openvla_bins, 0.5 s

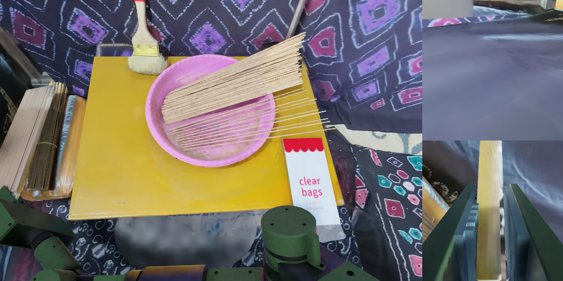R -426 114 556, -77 -46 45, -22 -47 -85, 11. L -491 -79 227, -8 -46 88, 3 89 46, 86. Camera 782, 2 -41 -91

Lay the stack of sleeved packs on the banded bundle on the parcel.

126 134 142 127 129 126 0 128 128 128 128 128 128 254
